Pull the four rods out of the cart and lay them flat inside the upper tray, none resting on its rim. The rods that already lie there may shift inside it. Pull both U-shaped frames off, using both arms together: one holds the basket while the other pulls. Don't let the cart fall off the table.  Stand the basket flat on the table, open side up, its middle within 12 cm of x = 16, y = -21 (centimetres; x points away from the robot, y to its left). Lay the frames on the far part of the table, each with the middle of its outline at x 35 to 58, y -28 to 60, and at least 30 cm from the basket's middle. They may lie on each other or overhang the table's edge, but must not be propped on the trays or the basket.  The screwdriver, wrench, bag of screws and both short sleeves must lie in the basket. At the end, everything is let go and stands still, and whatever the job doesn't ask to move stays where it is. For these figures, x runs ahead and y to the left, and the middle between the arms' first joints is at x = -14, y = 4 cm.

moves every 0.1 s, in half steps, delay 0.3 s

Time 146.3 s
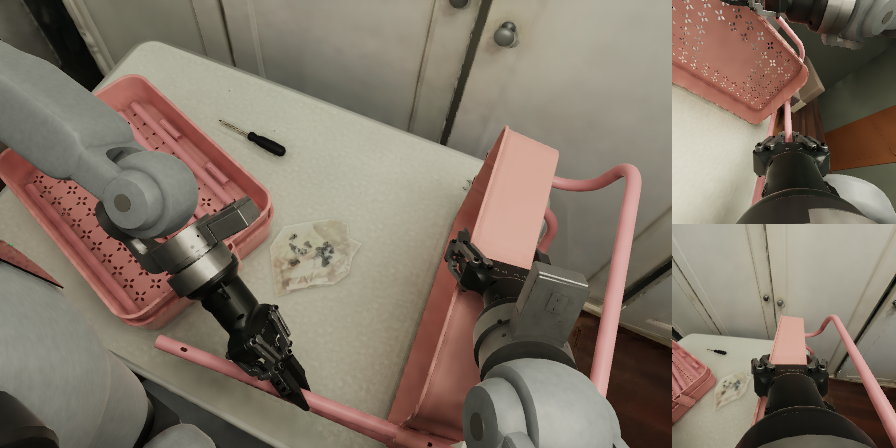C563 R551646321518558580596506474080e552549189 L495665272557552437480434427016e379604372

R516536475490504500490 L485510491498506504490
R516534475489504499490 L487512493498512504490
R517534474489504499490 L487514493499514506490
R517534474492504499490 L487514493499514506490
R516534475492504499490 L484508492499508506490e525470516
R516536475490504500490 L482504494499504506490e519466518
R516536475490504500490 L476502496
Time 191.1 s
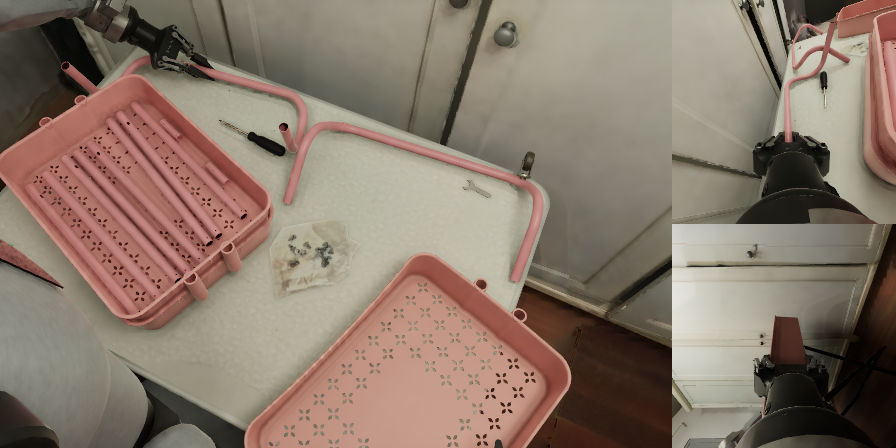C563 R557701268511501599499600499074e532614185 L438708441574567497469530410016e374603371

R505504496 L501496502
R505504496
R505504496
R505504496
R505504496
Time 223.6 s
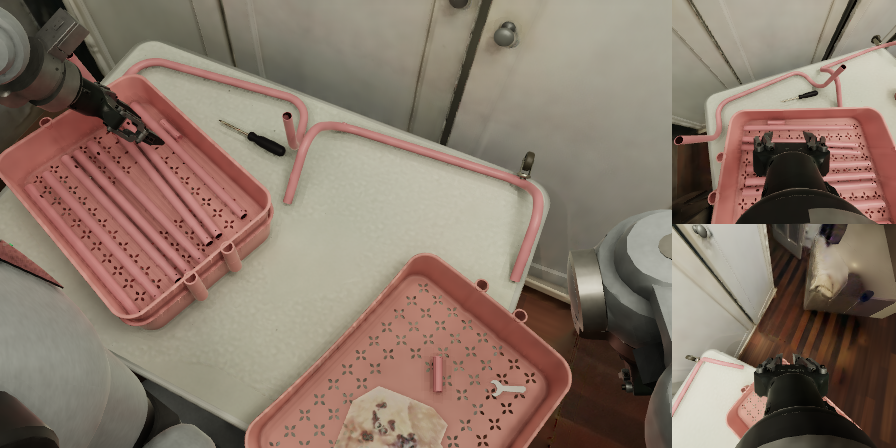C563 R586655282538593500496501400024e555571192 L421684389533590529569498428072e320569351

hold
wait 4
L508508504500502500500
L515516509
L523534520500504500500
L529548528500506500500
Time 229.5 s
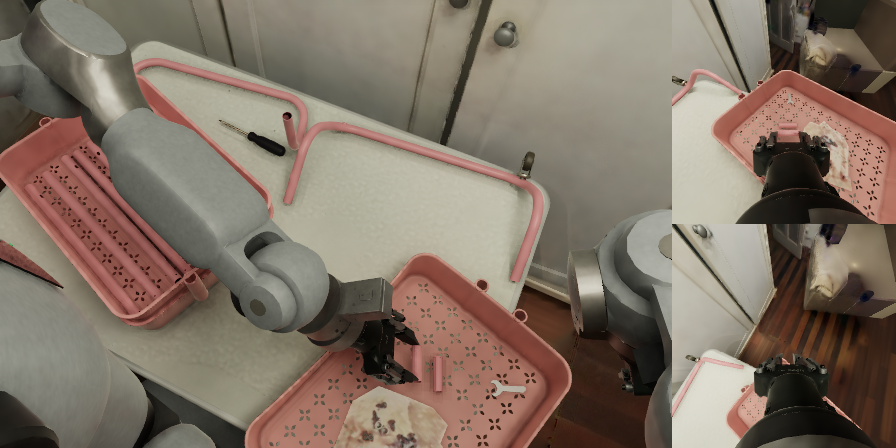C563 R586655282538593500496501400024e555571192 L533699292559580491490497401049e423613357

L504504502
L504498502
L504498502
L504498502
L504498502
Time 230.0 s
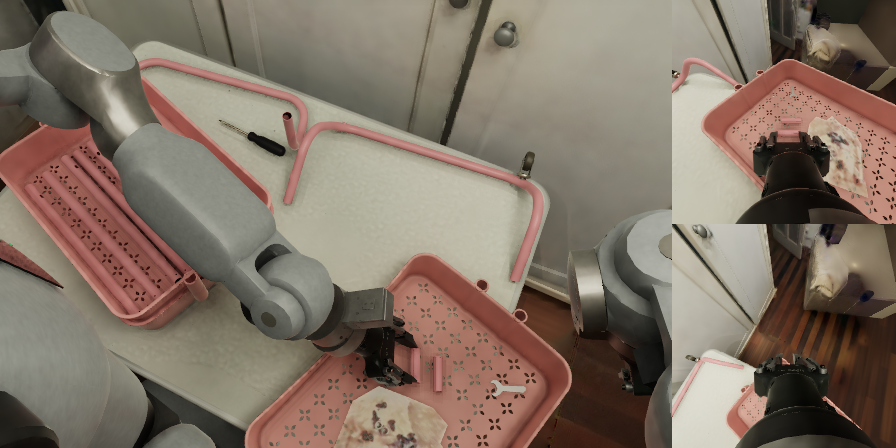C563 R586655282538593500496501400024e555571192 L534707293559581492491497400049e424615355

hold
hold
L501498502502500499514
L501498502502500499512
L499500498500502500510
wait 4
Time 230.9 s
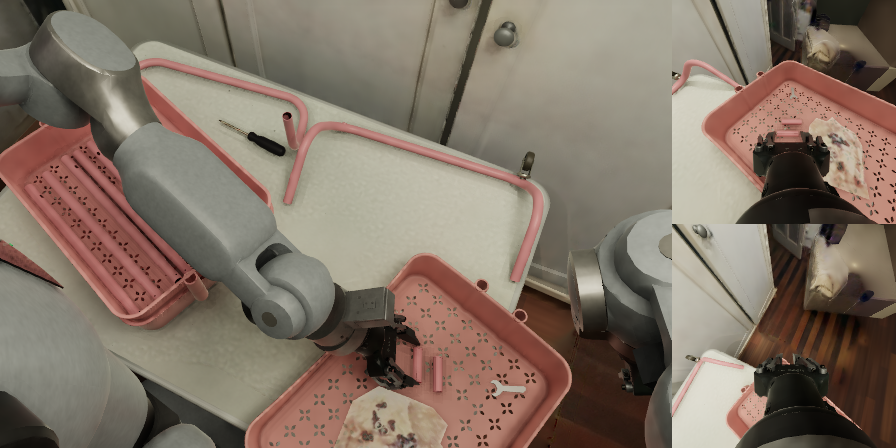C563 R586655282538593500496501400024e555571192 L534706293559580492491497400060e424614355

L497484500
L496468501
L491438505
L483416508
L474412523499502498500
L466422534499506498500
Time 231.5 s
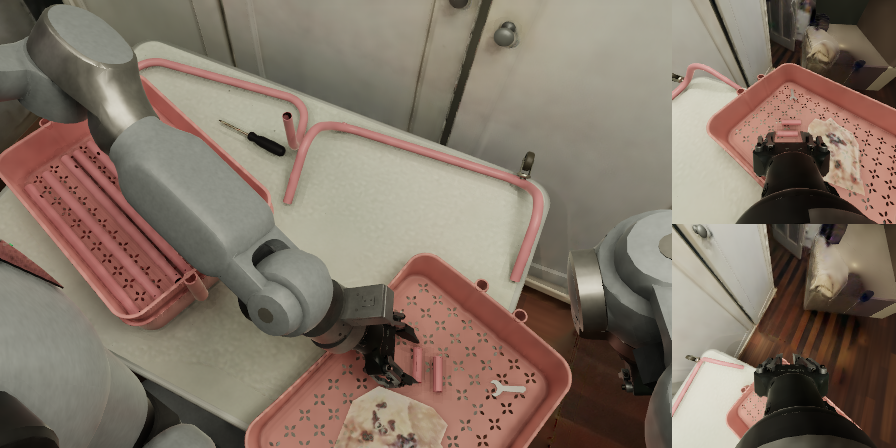C563 R586655282538593500496501400024e555571192 L533702294559581493490498400060e423612357

L453440563501506502500e455420563
L446450573500508503500e448408566
L439460591501510502500
L433468596502510503500
L432470599502510503500
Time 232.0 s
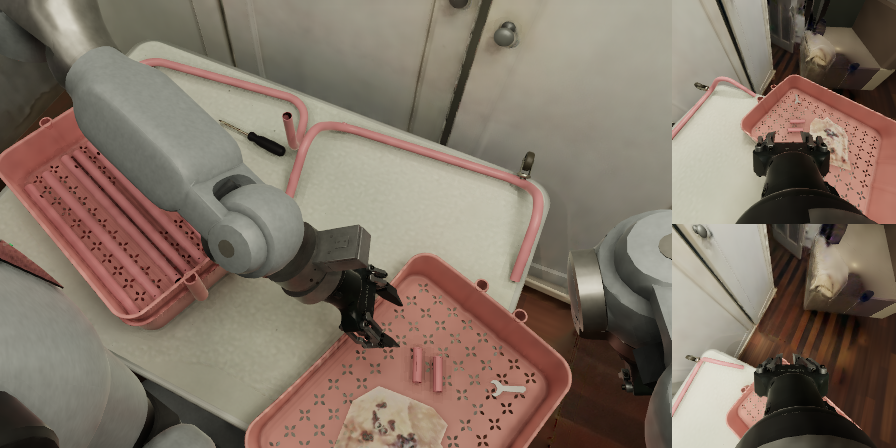C563 R586655282538593500496501400024e555571192 L524684305558581491487498401060e414599369

L434468597500510503500e418410531
L432470599501508504500e422408523
L435470602502508503500
L434472600502510503500
L433472606502508503500
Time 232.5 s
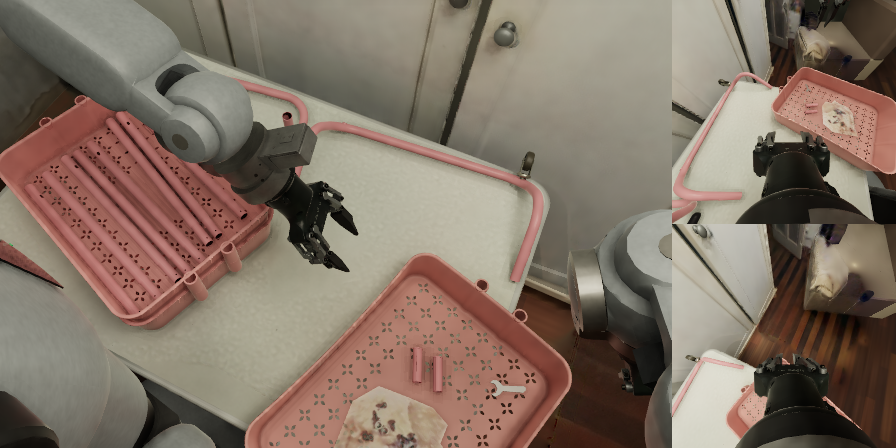C563 R586655282538593500496501400024e555571192 L507676330555583486478498403060e392578380

L434472607502506503500
L436472606501508502500e439444490
L439484604501508502500e450454488
L440494608502506503500
L439512601501506504500
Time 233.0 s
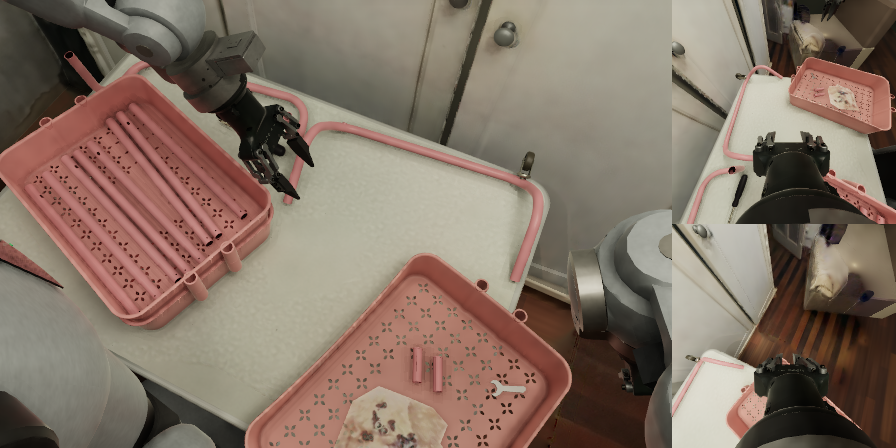C563 R586655282538593500496501400024e555571192 L488667356551584481467498406060e371562380

L442522601502506503500
L441540597502506503500
L444550594502506503500
L445570589501508504500e505540503
L448582586502508503500e515552506
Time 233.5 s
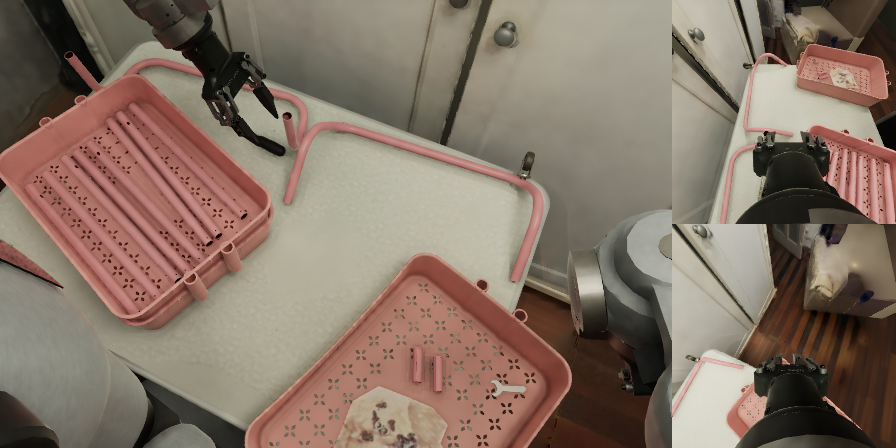C563 R586655282538593500496501400024e555571192 L473671380547585478459499409060e364558379

L453584583502506503500
L453584583502506503500
L462566565502504503500
L467548549
L489520524
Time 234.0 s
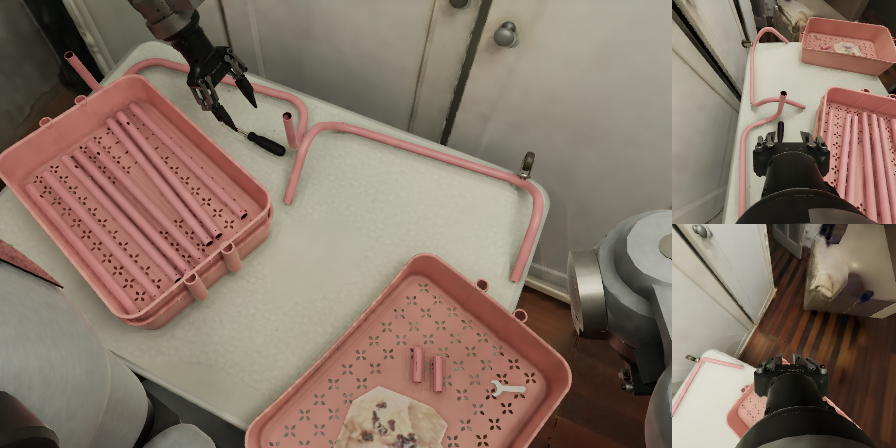C563 R586655282538593500496501400024e555571192 L461688397543587475451499413060e367566380

L495506509
hold
hold
hold
L508508497500502500486
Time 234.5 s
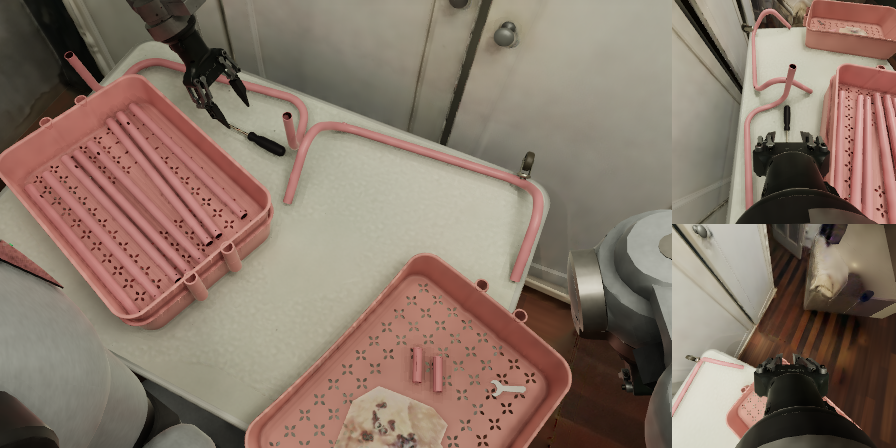C563 R586655282538593500496501400024e555571192 L456696405542588475450499413060e372572380

L515516493500502500486
L530532484500504500491
L540542479500504500500
L541544478
L535542483500502500500
L524532491
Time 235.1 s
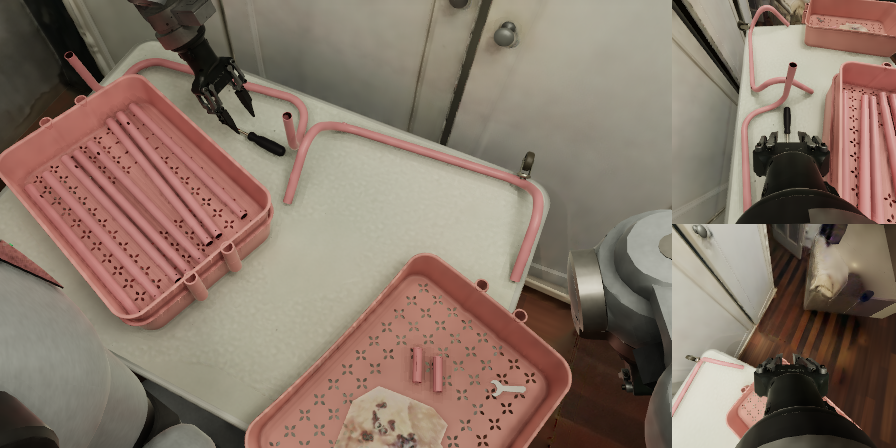C563 R586655282538593500496501400024e555571192 L461701403541588474448499414047e376574381

L516522495
L507510502
hold
Le493508498
Le493508498
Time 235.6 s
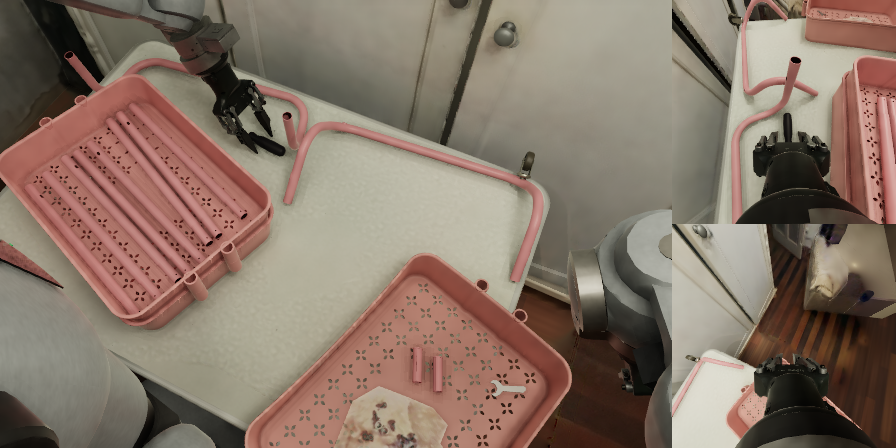C563 R586655282538593500496501400024e555571192 L467710399540588474447499415047e384580380

hold
hold
hold
L498500501500500500460
L498500501500500500460
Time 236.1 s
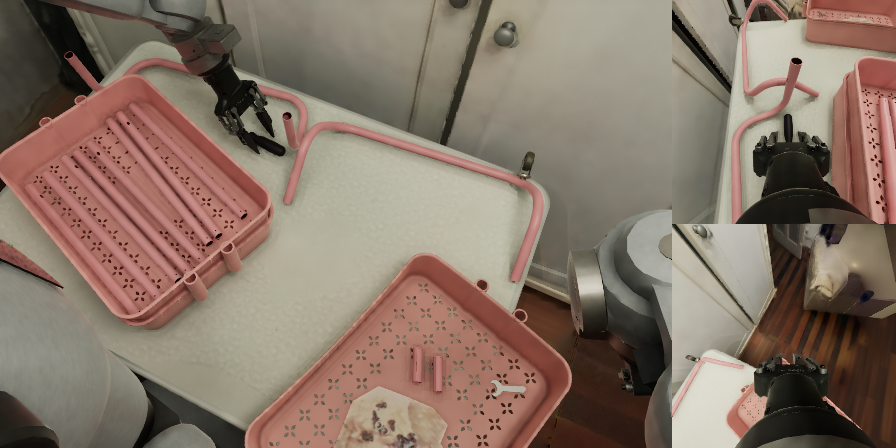C563 R586655282538593500496501400024e555571192 L468710399540588474447499415047e384581380

L500500500500502500466
L500500500500500500480
L502500499500500500480
L500500497500500500480
hold
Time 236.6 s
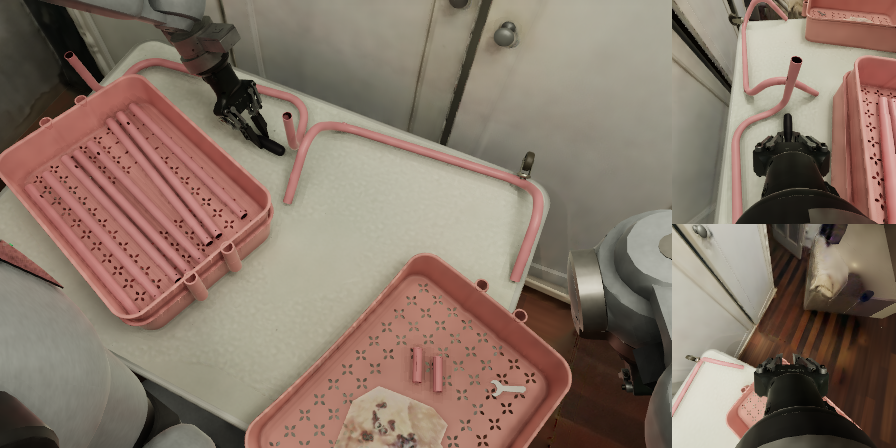C563 R586655282538593500496501400024e555571192 L467710399540588474447499415022e383581380

hold
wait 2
L498486501
L497472502
L495440504
L492418499
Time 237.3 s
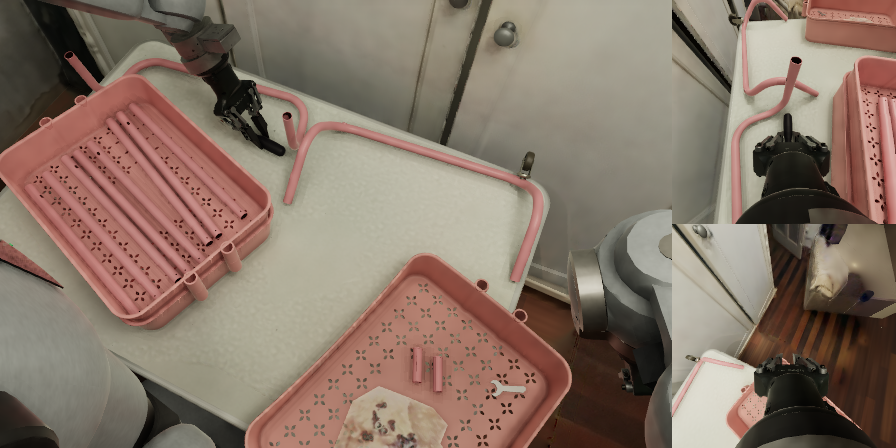C563 R586655282538593500496501400024e555571192 L467709399540588474447499415022e382579380

L490406485497498500490
L488406466494496499490e431460493
L492412441490492500490e426470487
L500414426490490500490
L518424410490490500490
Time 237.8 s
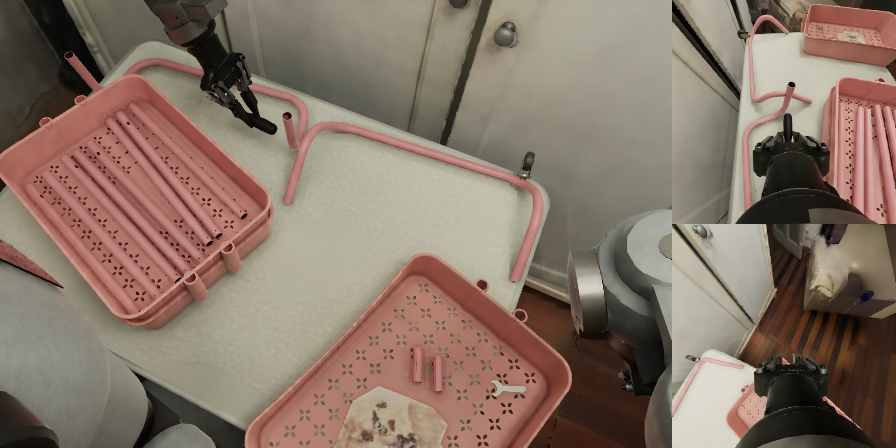C563 R586655282538593500496501400024e555571192 L464692399540588474449498414022e373570381

L527436405490488500490
L541454400488490501490
L552464401488488501490
L568478399490488500490e519522505
L574490394490490500490e536530510
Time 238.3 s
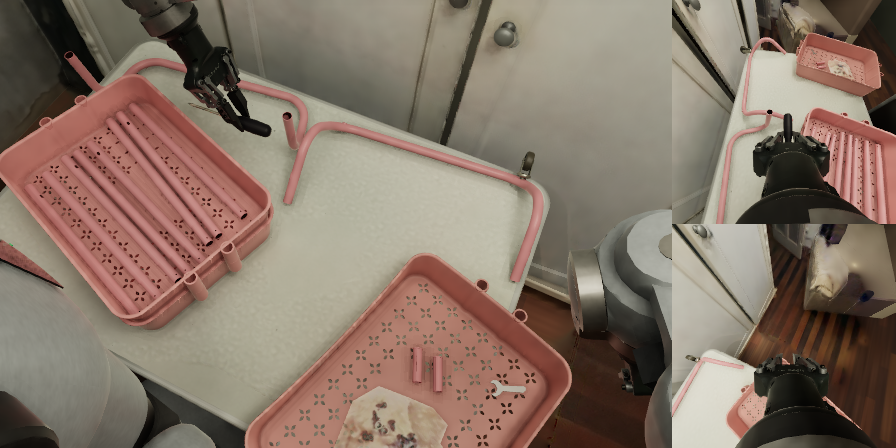C563 R586655282538593500496501400024e555571192 L467673378542586471462488408022e361565378

L579496390488490501490
L579496397488488501490
L582500400488488501490
L583504405488488501490
L586508409490488500490e588526505
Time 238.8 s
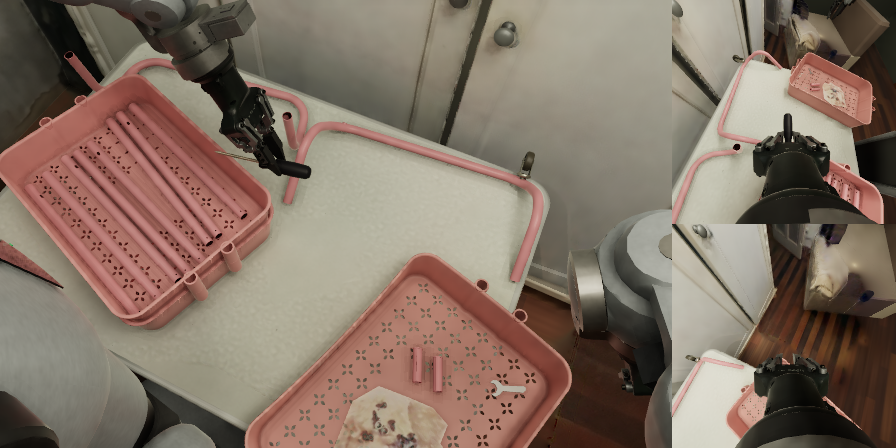C563 R586655282538593500496501400024e555571192 L484670356544585470473480406022e368570380

L587512414491488502490e595524502
L588520421490488503490
L593522424490486503490
L598528434491484502490
L602528435490486500490
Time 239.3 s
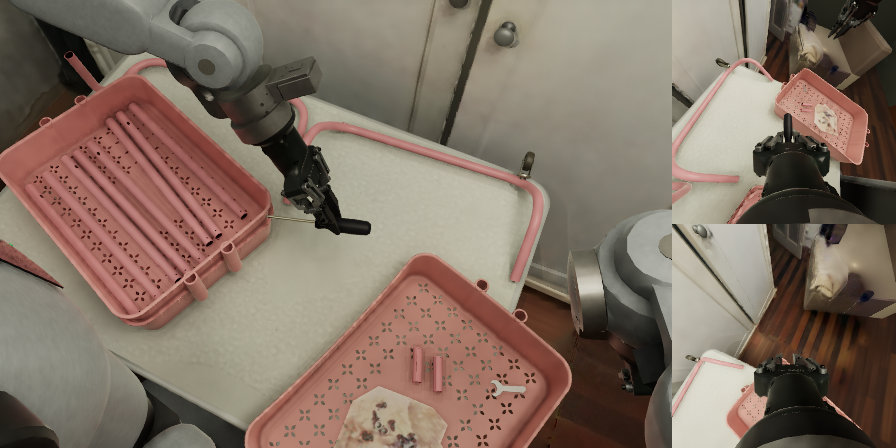C563 R586655282538593500496501400024e555571192 L506672332546582467485470406022e389579380

L598534441490486503490e602526465
L601536444490484503490e605520459
L588548457494486502490
L573560463494488502490
L555572472496492501490
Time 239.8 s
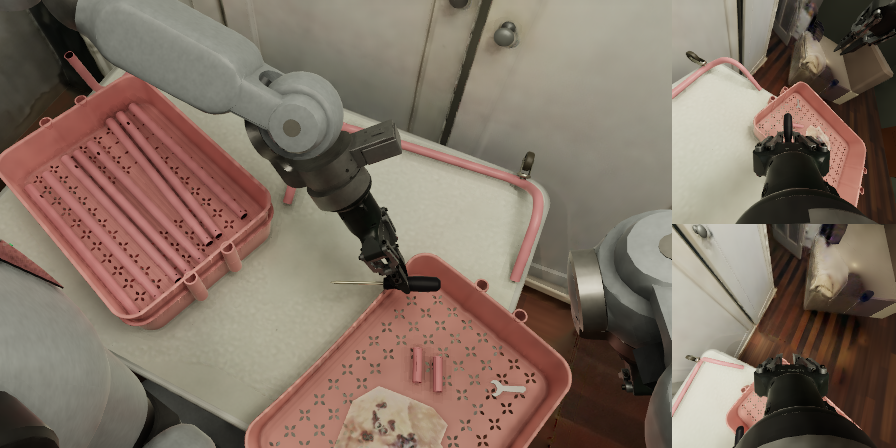C563 R586655282538593500496501400024e555571192 L531680313548580465498461408022e414590373

L545578480497494502490e551534455
L528582493500494503490e539532459
L520578500
L507560505
L504536505
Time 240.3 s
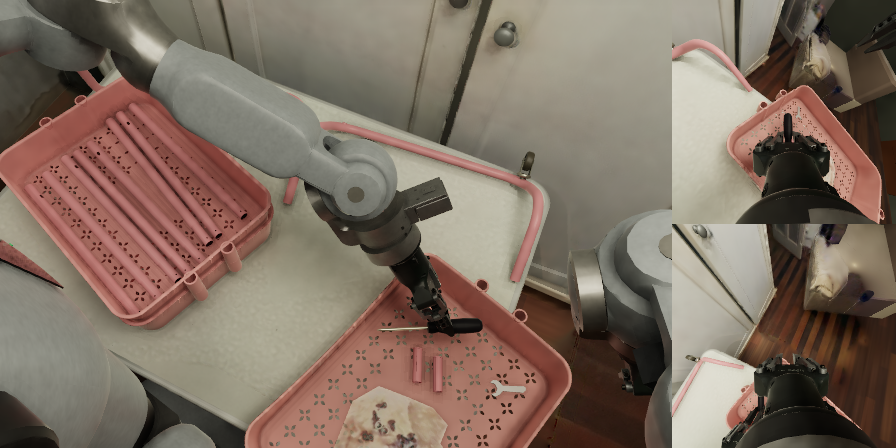C563 R586655282538593500496501400024e555571192 L547697303550579465505457410022e431600361

L505514503
L503506500
hold
hold
L502500499499500498516
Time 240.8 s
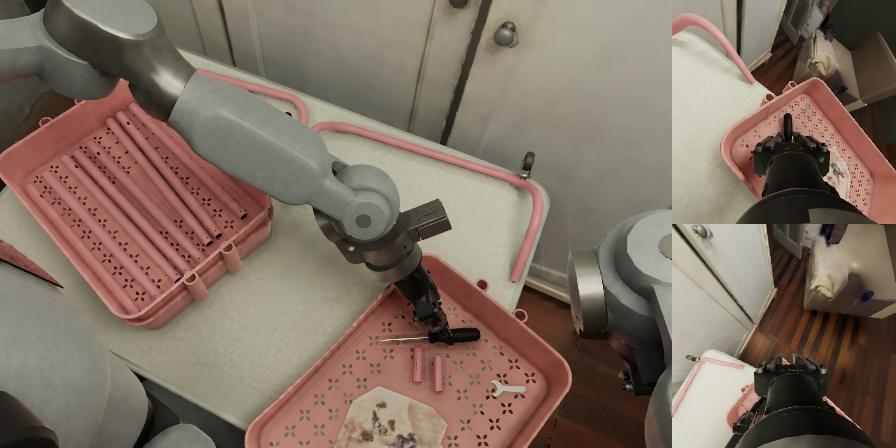C563 R586655282538593500496501400024e555571192 L547706304550580466506457410022e433604357

L502500499500500500516
L501500502500500500513
L500500500
hold
hold
hold
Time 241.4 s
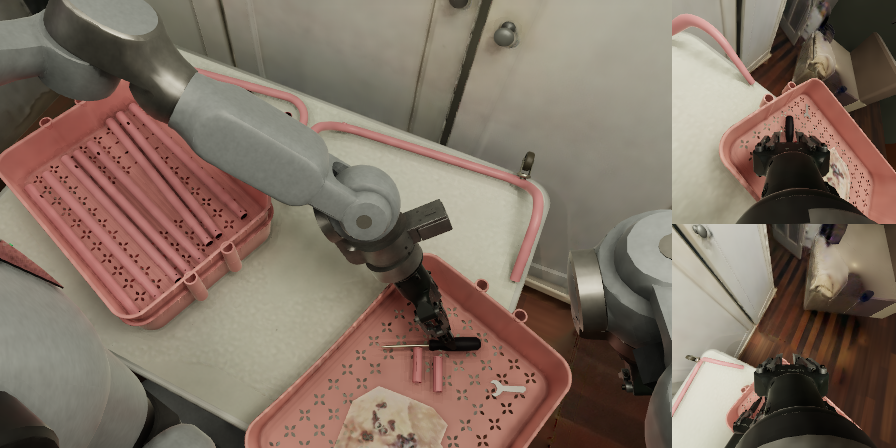C563 R586655282538593500496501400024e555571192 L548706303550579465506457410036e434604357

L498486504
L497470505
L491436505
L484412502
L470406511
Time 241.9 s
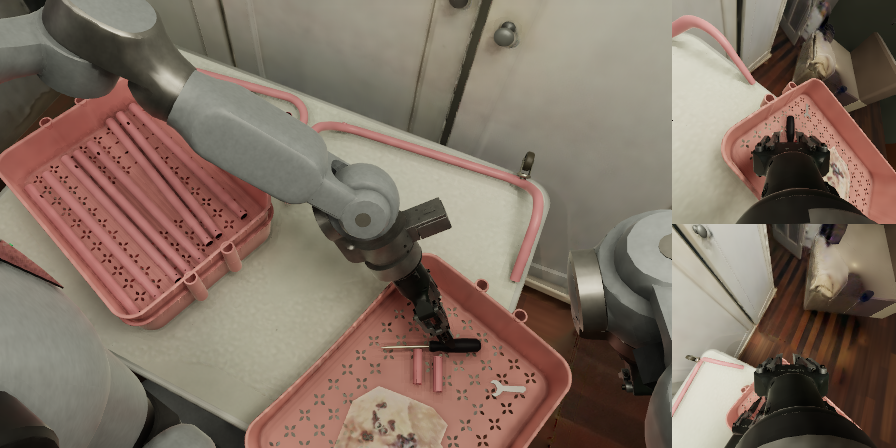C563 R586655282538593500496501400024e555571192 L547705304550579466506457410036e432603358

L458412515
L440422527
L428428531
L414436539e420434550
L411436542e416426545
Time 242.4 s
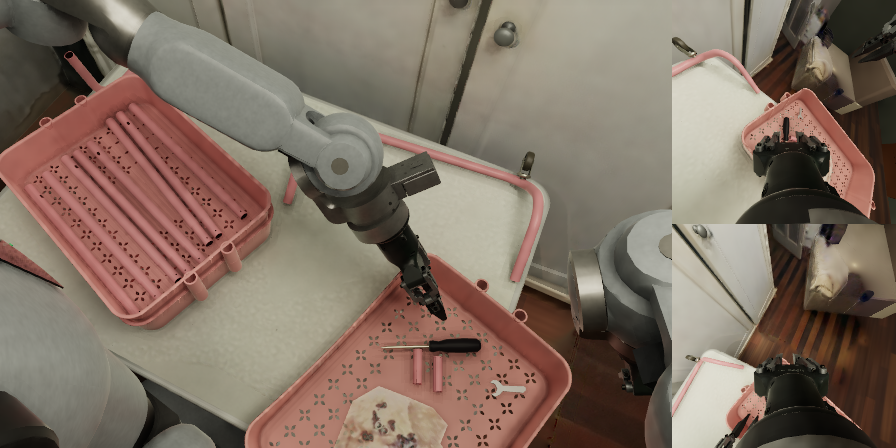C563 R586655282538593500496501400024e555571192 L538683311550579466507457410036e420591370

L406440546
L405444544
L408444542
L409444543e405434511
L432458530e435436505
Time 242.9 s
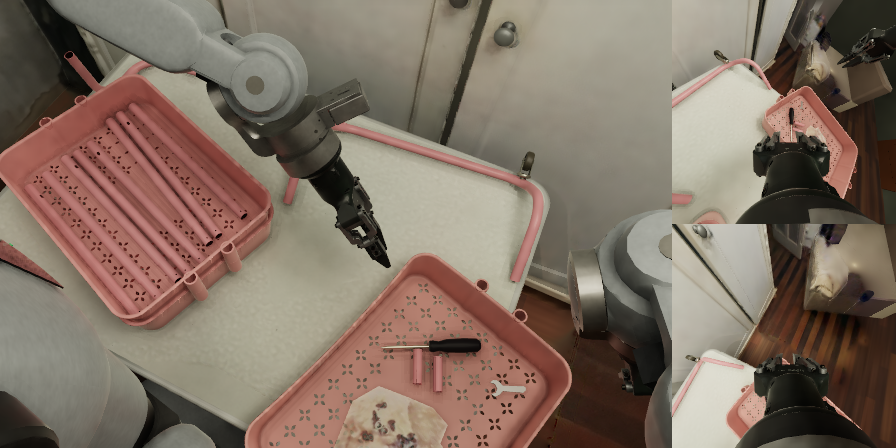C563 R586655282538593500496501400024e555571192 L518670324551579466507457410036e400578380

L456472519
L478486502
L492496499
L498498494
hold
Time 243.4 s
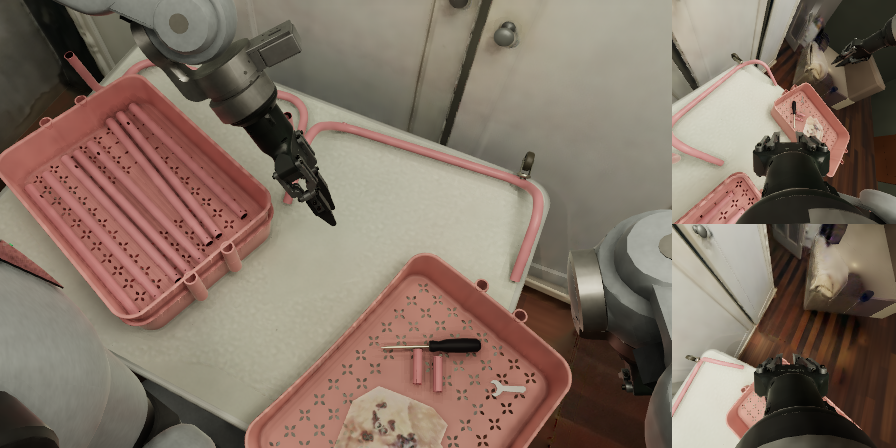C563 R586655282538593500496501400024e555571192 L501659333551579466506457410036e382566382

hold
hold
hold
hold
hold
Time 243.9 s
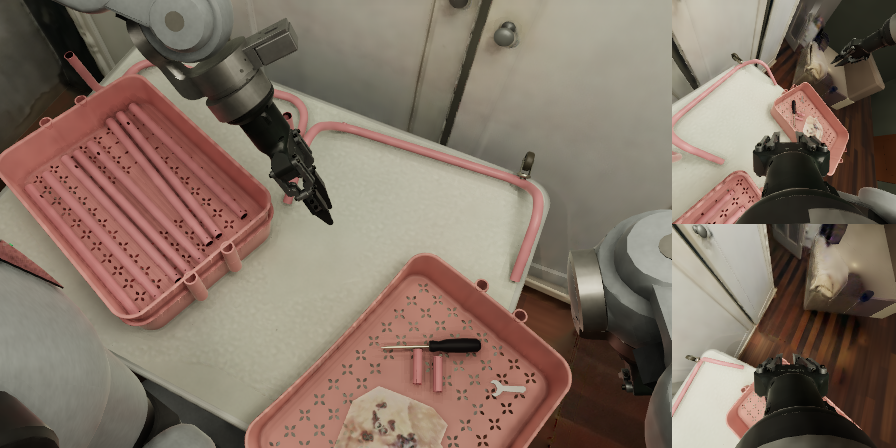C563 R586655282538593500496501400024e555571192 L500659333550579465506457410036e381566382

hold
hold
hold
hold
hold
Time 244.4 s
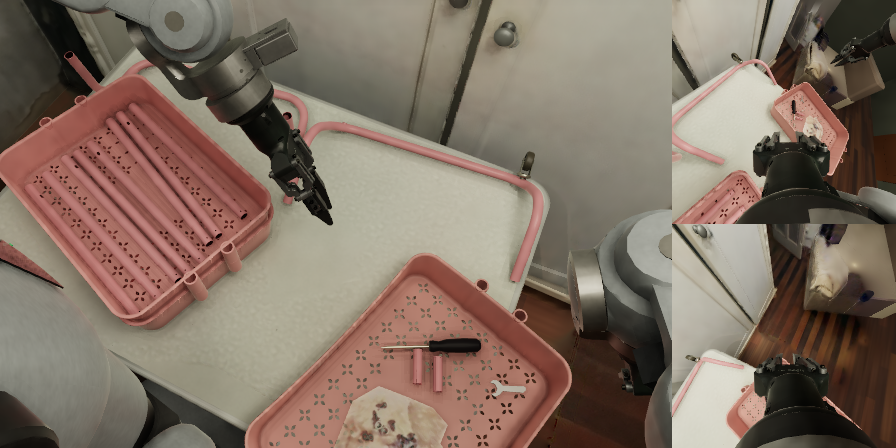C563 R586655282538593500496501400024e555571192 L500659333550579465506457410036e381566382

hold
hold
hold
hold
hold
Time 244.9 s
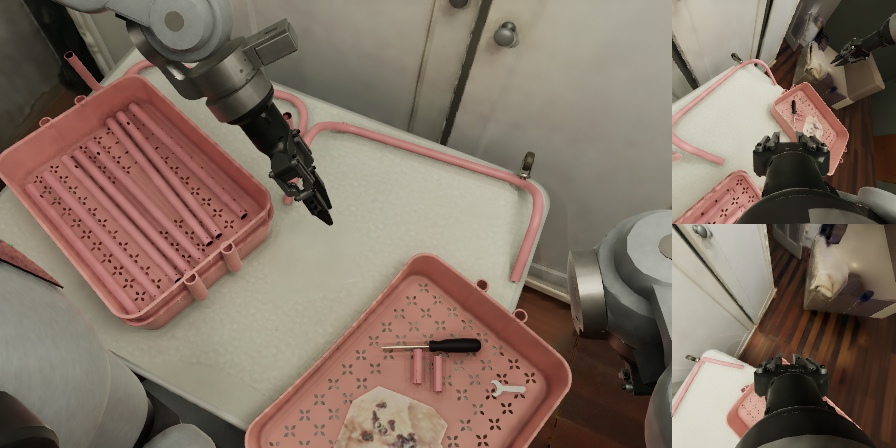C563 R586655282538593500496501400024e555571192 L500659333550579465506457410036e381566382

done
